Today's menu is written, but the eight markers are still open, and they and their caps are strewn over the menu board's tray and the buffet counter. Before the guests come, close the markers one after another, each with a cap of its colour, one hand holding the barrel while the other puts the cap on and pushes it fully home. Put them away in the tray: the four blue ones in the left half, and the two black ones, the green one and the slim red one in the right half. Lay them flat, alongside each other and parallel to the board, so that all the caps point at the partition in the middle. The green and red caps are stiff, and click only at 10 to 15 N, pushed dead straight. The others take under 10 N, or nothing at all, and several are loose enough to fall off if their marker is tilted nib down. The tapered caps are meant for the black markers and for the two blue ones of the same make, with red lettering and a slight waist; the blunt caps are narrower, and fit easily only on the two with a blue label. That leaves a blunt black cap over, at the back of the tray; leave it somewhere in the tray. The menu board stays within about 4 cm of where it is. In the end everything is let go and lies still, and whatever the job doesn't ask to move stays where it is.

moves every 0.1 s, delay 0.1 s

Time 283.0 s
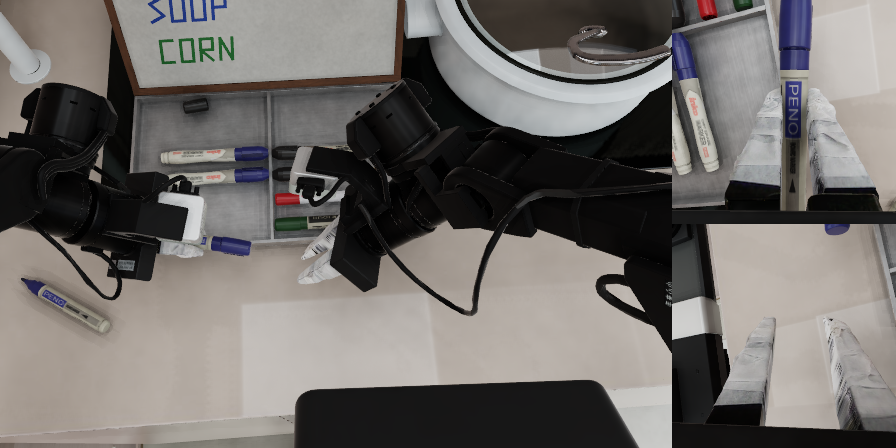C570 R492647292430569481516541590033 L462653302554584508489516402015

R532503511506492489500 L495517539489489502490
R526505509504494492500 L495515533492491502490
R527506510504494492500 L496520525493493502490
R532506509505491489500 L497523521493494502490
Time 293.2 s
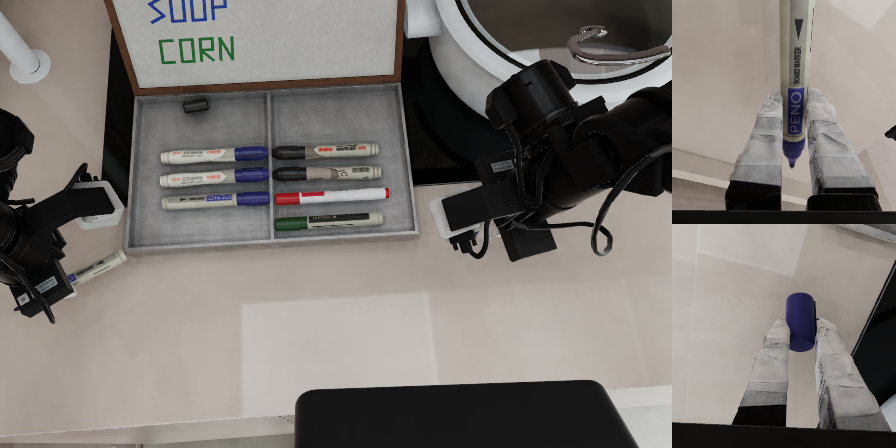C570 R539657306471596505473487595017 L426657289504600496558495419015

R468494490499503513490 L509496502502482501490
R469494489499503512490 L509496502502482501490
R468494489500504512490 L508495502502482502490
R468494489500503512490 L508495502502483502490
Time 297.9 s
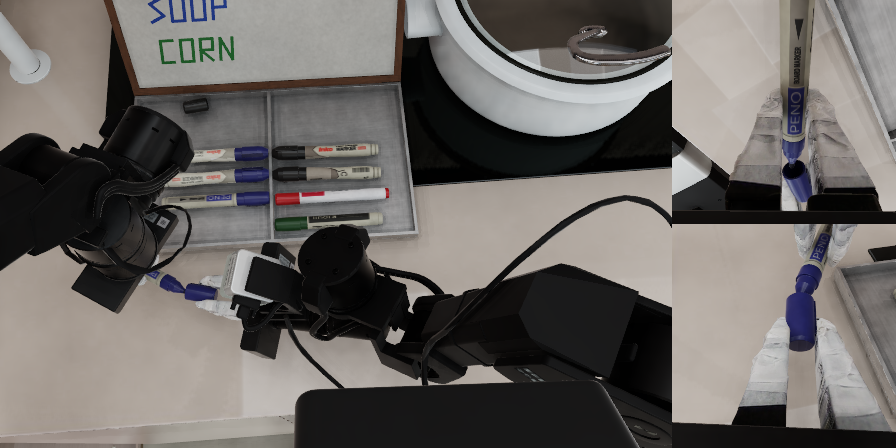C570 R463652285407532516517500598017 L448653292489599506546499589015

R498501512
R498501513
R494501504
R492500496
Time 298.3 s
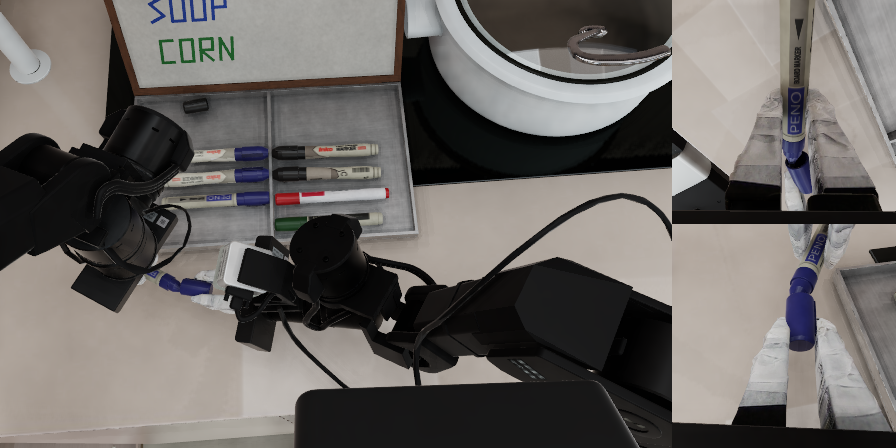C570 R461653287407533515516501599017 L448653292488599507546499589015

R490500488
R489500481 L502501499
R489500481500500501490 L504501501
R489499483500500501490 L503500502
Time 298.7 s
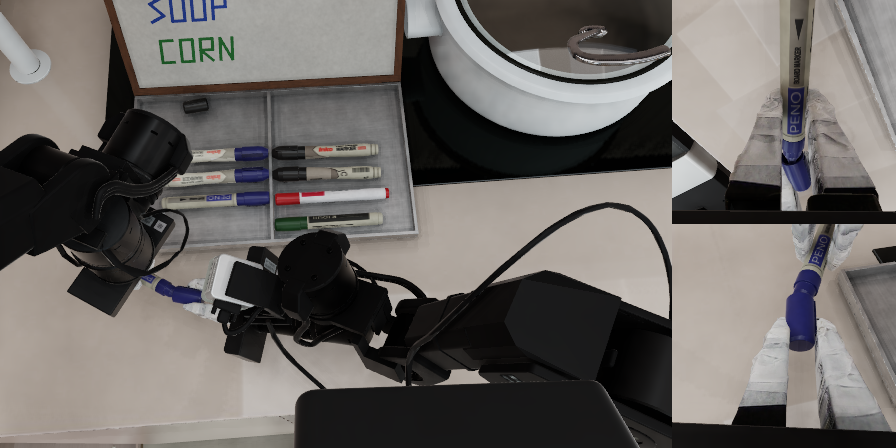C570 R459653284408534520521500598017 L447653290488599504546502589015

R491499488500503501490 L503499505
R491498490500506501490 L503499505
R492498495500509502490 L503500504
R493498498500510502490 L503500502
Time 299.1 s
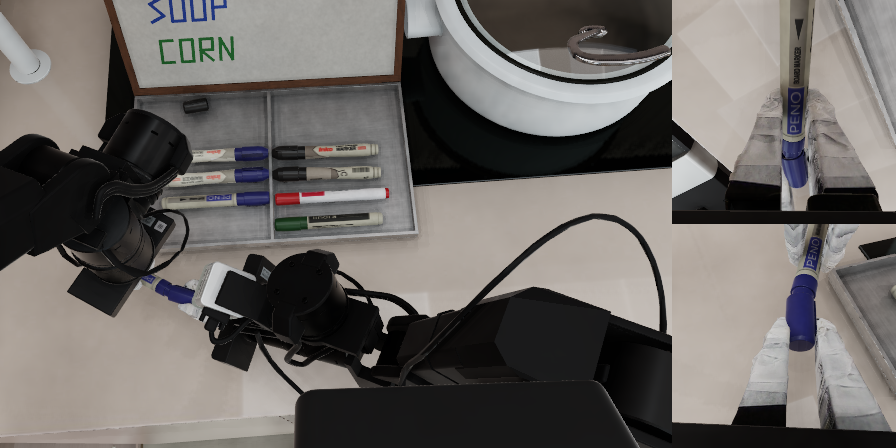C570 R459653285411535530532499595017 L447653291488599505546501589015

R494498499500510501490
R495498500500509501490
R496498501500506501490 L498500498
R498498501500503502490 L500501496
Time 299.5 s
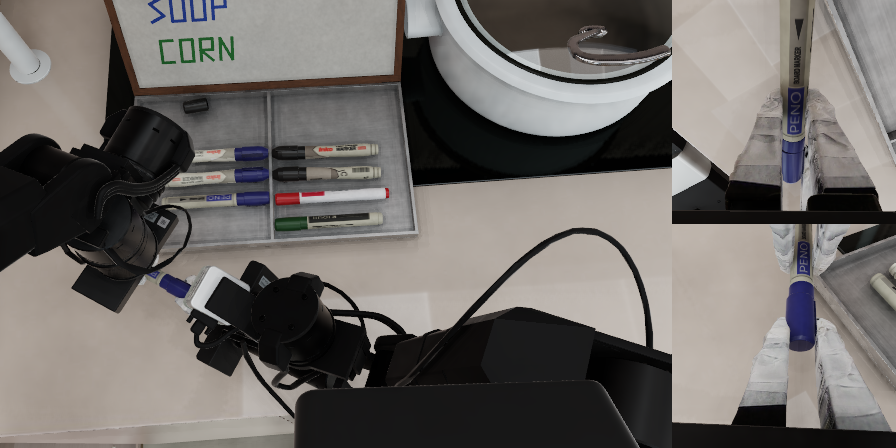C570 R458653287417534543546499589017 L448653292488599507546499589015

R499497501 L502501495498501499490
R498496502 L504501494497502498490
R498495502501500503490 L506501494497502498490
R498494503501500503490 L507502493496501497490
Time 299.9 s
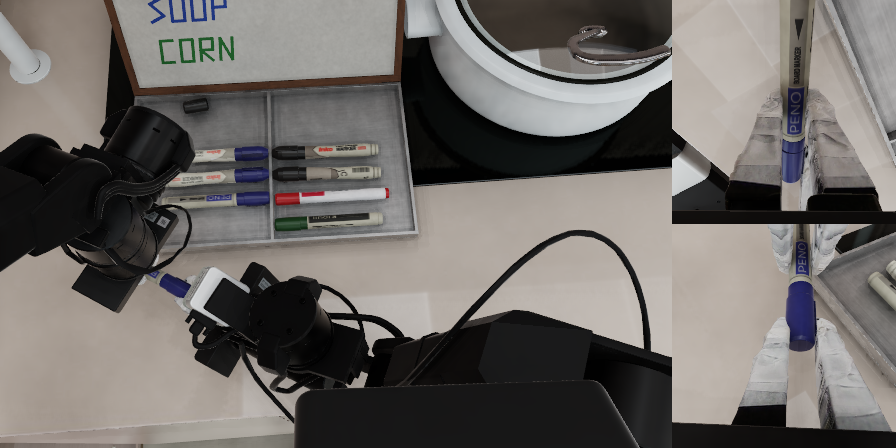C570 R458653287417534545547500588017 L448653292488599507546499589015

R497493503501500503490 L508502492496502497490
R496493502501500503490 L507502492497502497490
R496493502501500503490 L507501493497502497490
R497493503501500503490 L507501493497502497490
R497493503501500503490 L507502492497502497490
R497493503501500503490 L507502492496502497490
R497493503501500503490 L507501493497502497490
R496493502501500503490 L507501493497501497490
R496493502501500503490 L507501492497501497490
R497493503501500503490 L507502492496502497490
R497493503501500503490 L507502492496502497490
R496493503501500503490 L507502493497502497490
R496493503501500503490 L507501493497502497490
R496493503501500503490 L507501492497502497490
R497496501500500502490 L503501495498501499490
R499500500500499501490 L498501498499500501490
R499499500500500501514 L499501497
R498499500500500501513 L499501497
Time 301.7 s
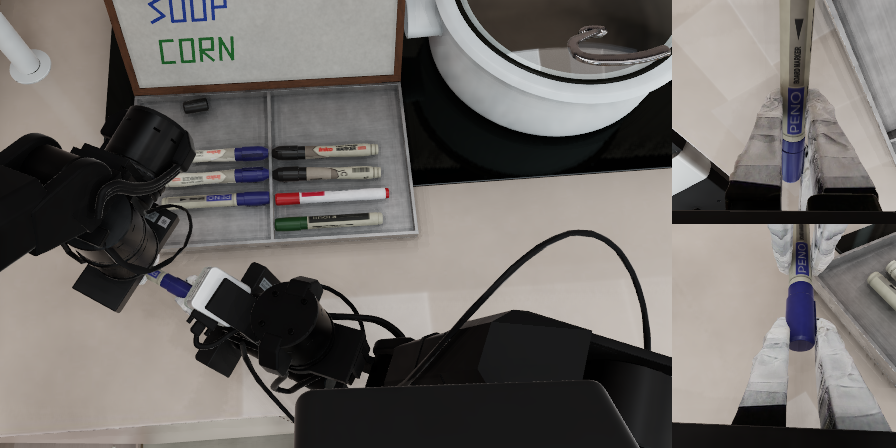C570 R458653287417534545547500588018 L449653292489599507546499589015

R498499500500500501510 L499501497
L495501498
L494500498
L494500498
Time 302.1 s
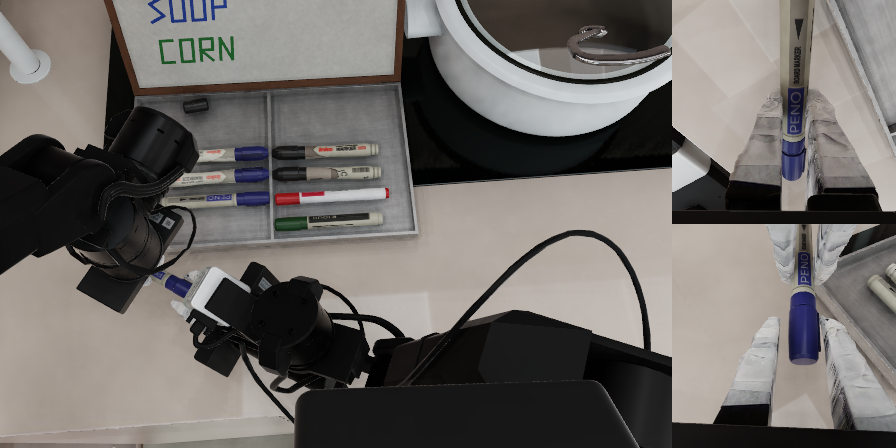C570 R458652287417533545547500588028 L450653292490599507547499588015

R509497495 L495500499
R519493490 L496500499
R530490489 L496500503499498501490
R535486493 L495501507500496501490
R533489496 L495501510500496500490
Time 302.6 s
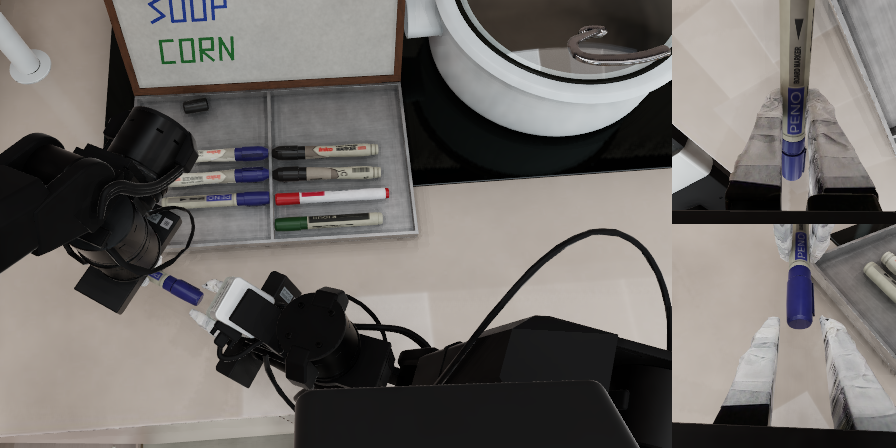C570 R466650283416533544547501588028 L449653293489599506546500589015

R534494503 L499502511500493500490
R537496511 L504502513500490501490
R539496515 L507503513500490501490
R539495515 L508506513499491501490
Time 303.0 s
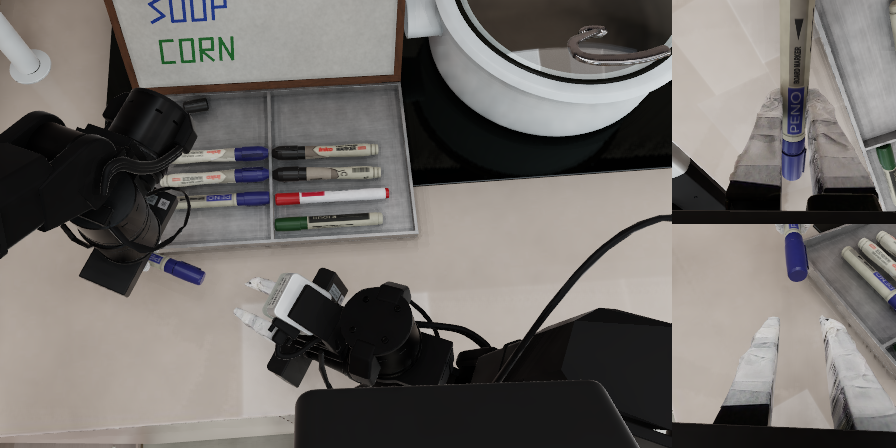C570 R479648285416533543546501589028 L449653297488599506534498594015

R539496513 L508507512499491501490
R539496514 L508508512499491501490
R539496514 L509508512499491501490
R540495513 L509509513499491501490
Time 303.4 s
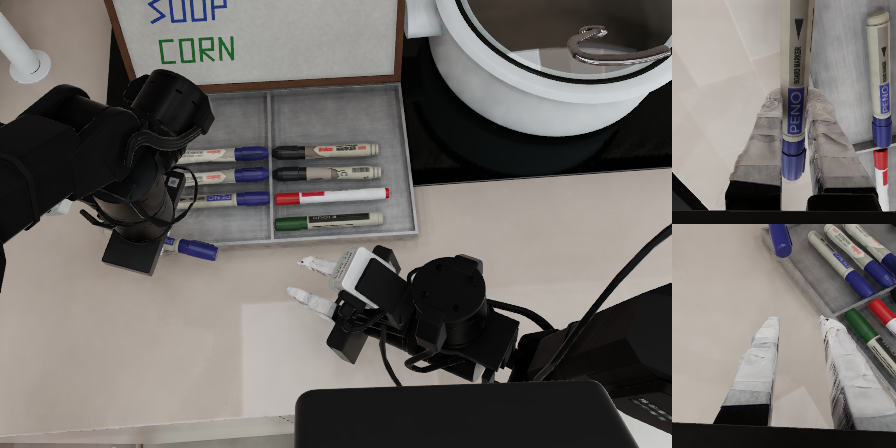C570 R492647290416533543546501589028 L452654302487599504520499598015

R539495512 L509509513499491501490
R539495512 L509509513499491501490
R539495512 L509508513499491501490
R539495513 L509507512499491501490
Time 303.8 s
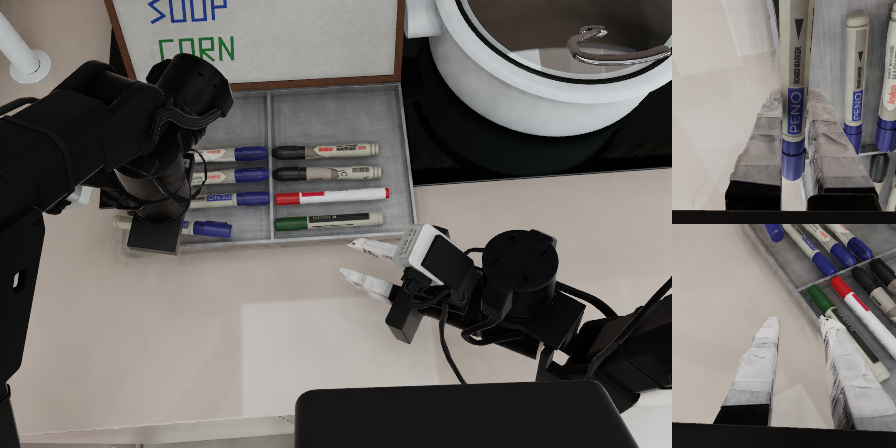C570 R504645294416533543546501589028 L454656307487599502508499600015

R539495513 L509509511499492501490
R540496512 L508512510499493501490
R540497511 L508513509499493501490
R539497512 L505515505498496501490
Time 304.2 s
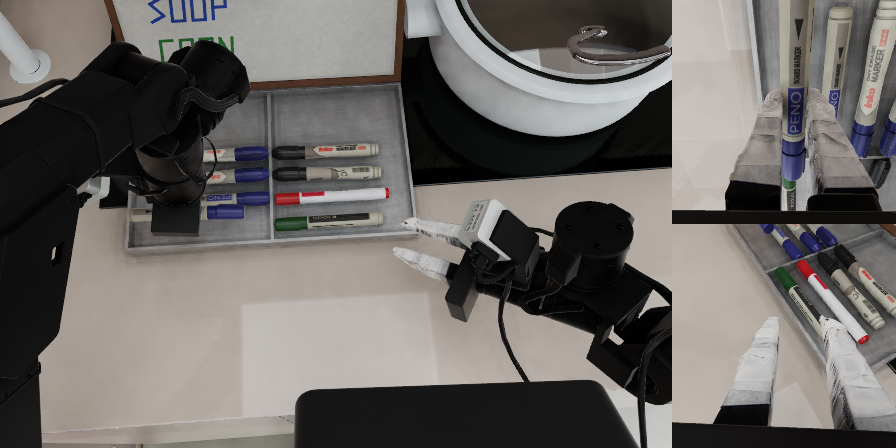C570 R518643299416532543546501589028 L457658311486599501495499600015

R539496512 L504517502
R539496512 L502518500
R539496513 L502516499
R539497514 L502513499
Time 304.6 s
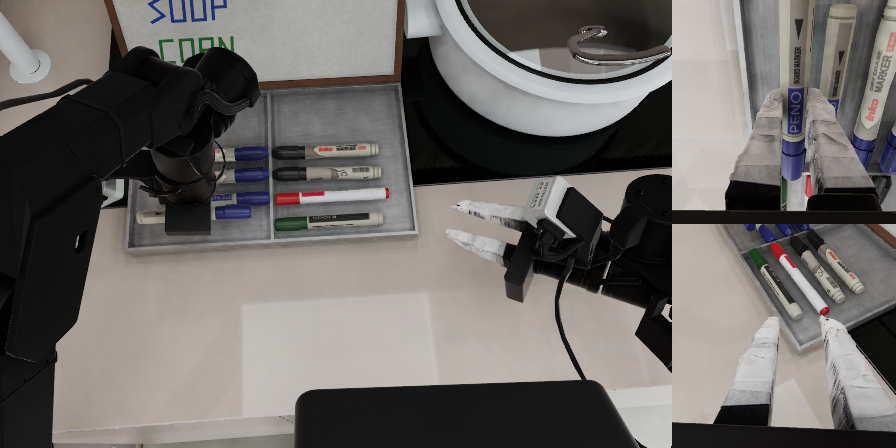C570 R532642304416533543546501589028 L458664312485599499493500600015

R538496515 L503511499
R524496510 L502508499
R520496509 L502506499
R519497507 L503505500
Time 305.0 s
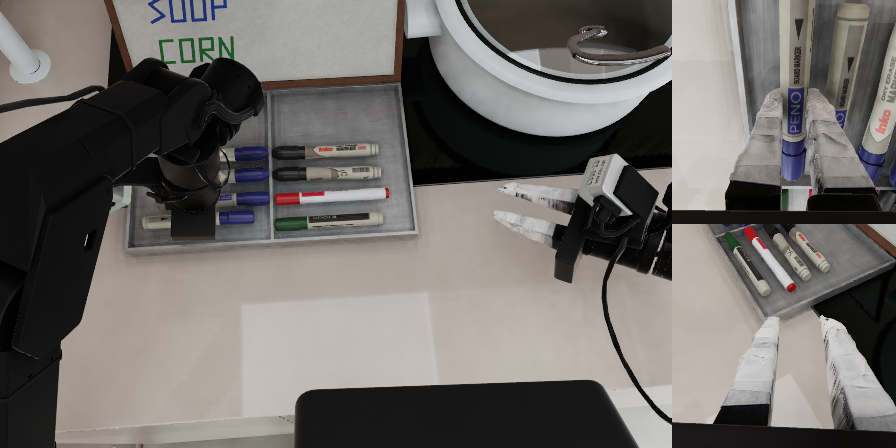C570 R543642308416533544547501589028 L458667312485599499493500600015

R522497509 L503506500
R518496507 L503506499
R512497505 L502504499
R506497503 L505502499
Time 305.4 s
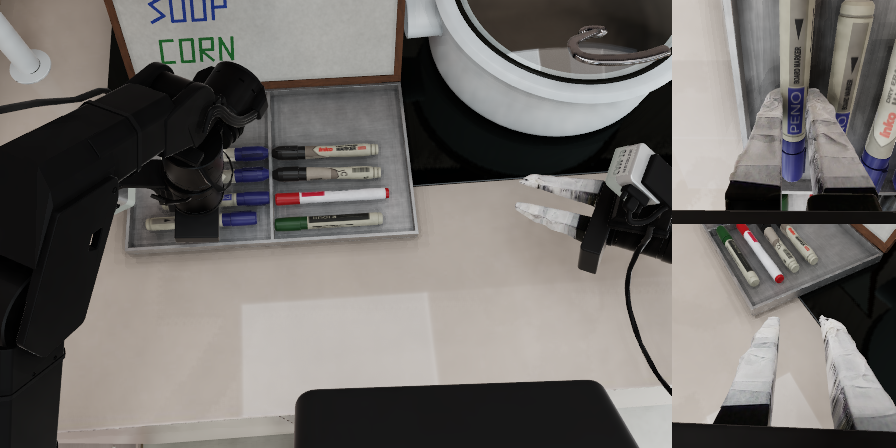C570 R550641311416533544547501588028 L459669312485599498493501600015

R503498501 L508501500
R502498500 L510501500
R502498500 L509501500
R502498500 L508501499
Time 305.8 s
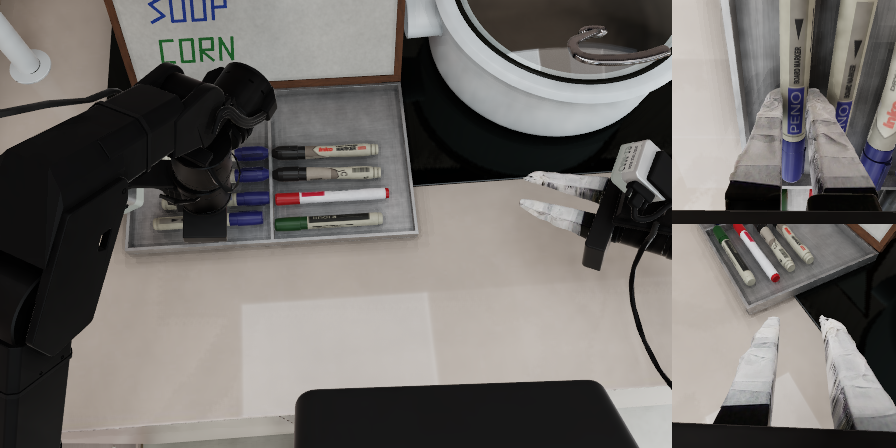C570 R550641311416533544547501588028 L462669313485599499493500600015

R502498500 L508501499
L509501500
L506501500500500500514
L504501500500500500508
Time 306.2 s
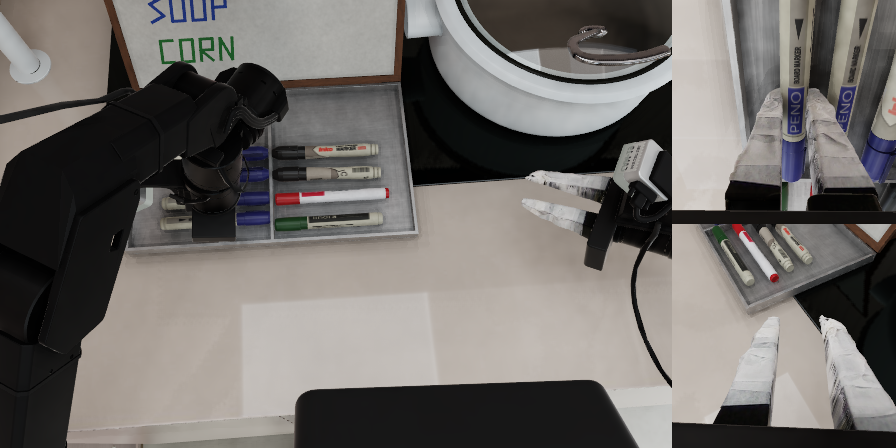C570 R551641311417533544547501588028 L463669312484599499493500600016

L503501499500501500505
L502501500
hold
hold
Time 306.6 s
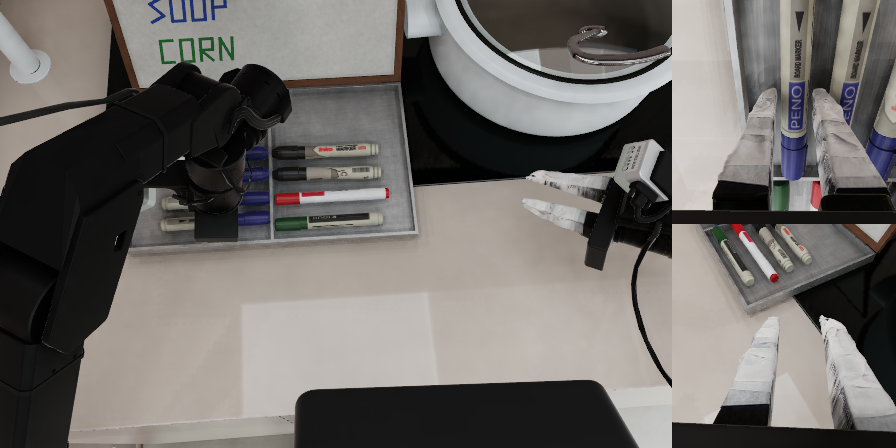C570 R551641311417533544547501588028 L464669312484599499493500600022

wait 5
R500500500500500500540 L500488500
R500500500500500500540 L500476500
R500500500500500500540 L491468499
R500500500500500500540 L482466498
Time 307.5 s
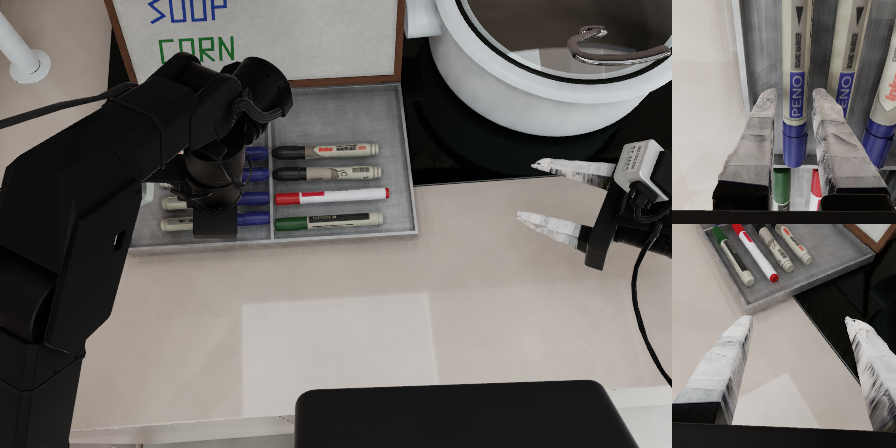C570 R551641311417533544547501588073 L464663312484599498494501600022

R500500500500500500527 L480471498
R500500500500500500512 L472478498502498499540
L465484496501498499540
L459486493500498500540
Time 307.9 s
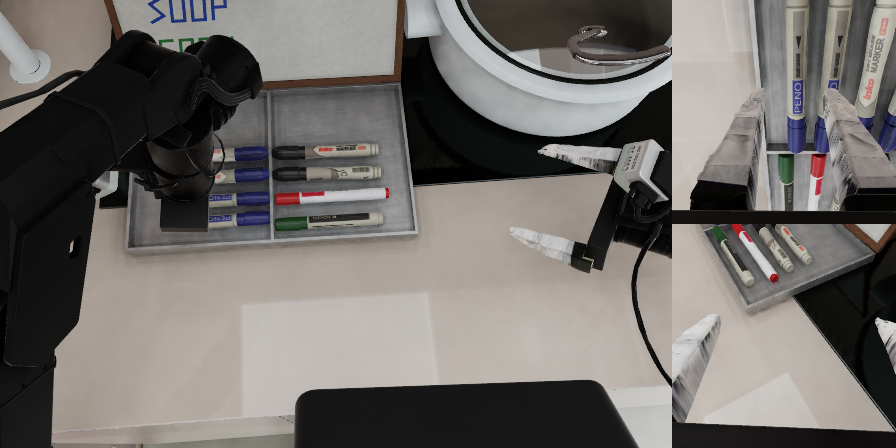C570 R551641311417533544547501588100 L457656310484599499495501600046

L458485494501498500540
L459484494502498500532
L459483494502497500516
L459483494502497499500
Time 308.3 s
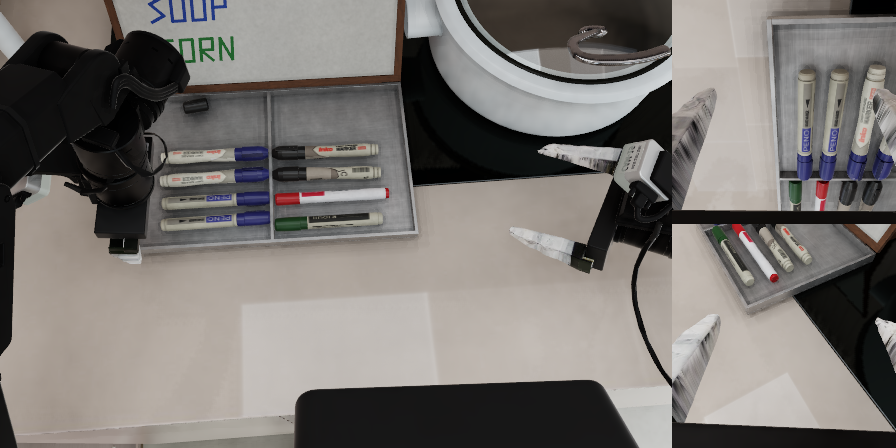C570 R551641311417533544547501588100 L443652307484599498496502600097

L459483494501497499500
L458484493501497500500
L458485493501497500500
L461487492501497500500
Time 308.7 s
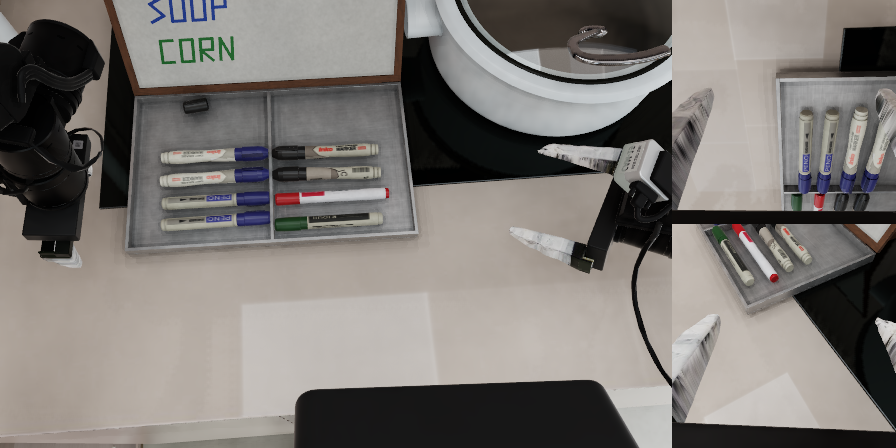C570 R551641311417533544547501588100 L429647306484599499496500600099

L465489493501497500500
L472491494
L477493495
L481495495
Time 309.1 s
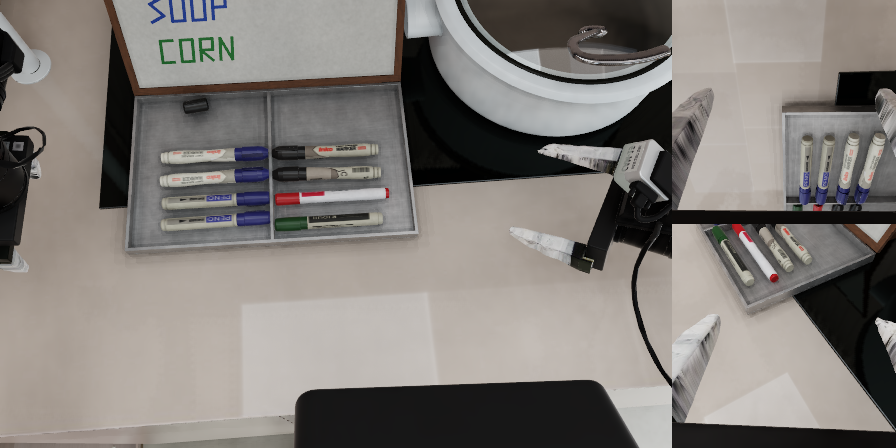C570 R551641311417533544547501588100 L418644303484599500495500600099

L484496496
L487497496
L489497496
L490497497
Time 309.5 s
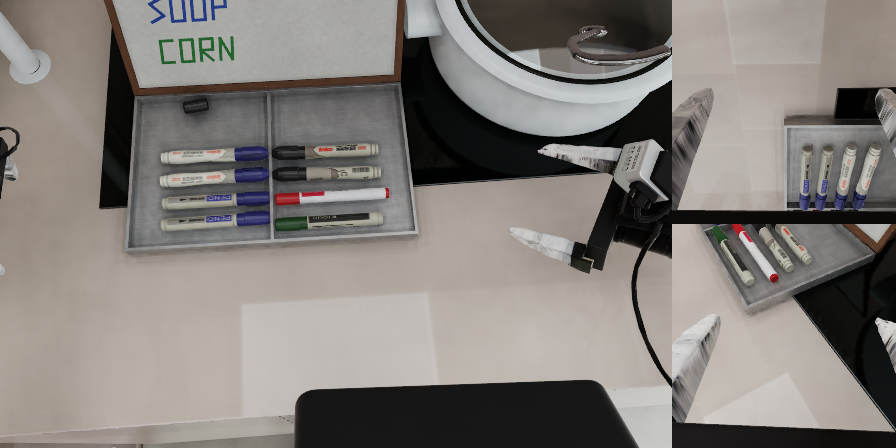C570 R551641311417533544547501588100 L412643302484599500494500600099

L490498497
L490498497
L491498497
L494498498
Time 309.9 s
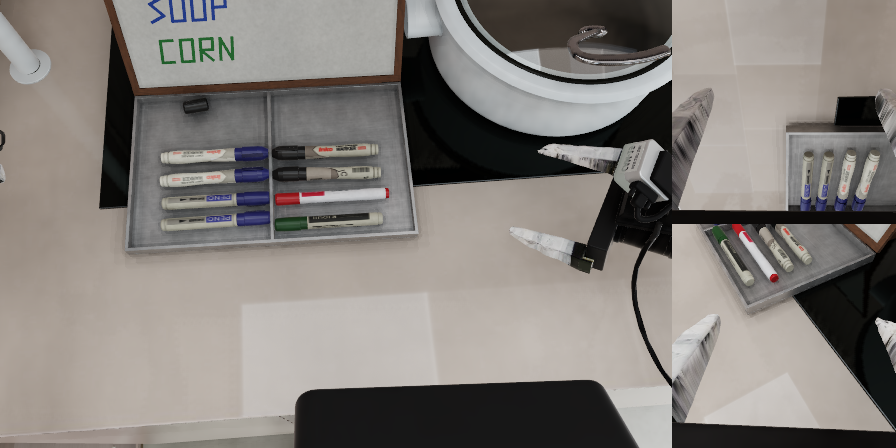C570 R551641311417533544547501588100 L410643302484599499494500600099

L497498498
L499499499
L499499499
L499499499
L499499498
L499499498
hold
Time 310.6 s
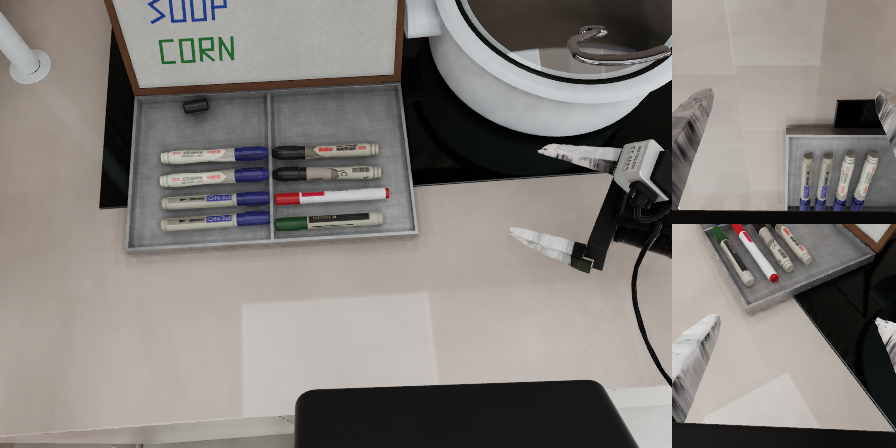C570 R551641311417533544547501588100 L409643301484599499493500600099

hold
hold
hold
hold
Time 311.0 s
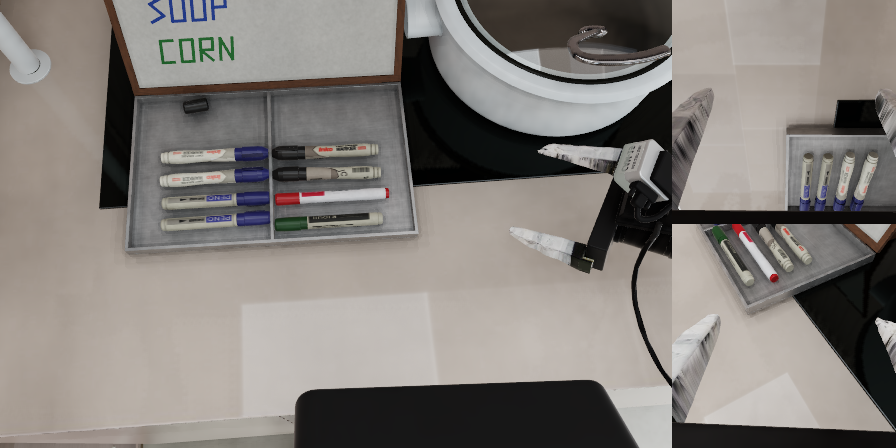C570 R551641311417533544547501588100 L409642301484599499493500600099

hold
hold
hold
hold
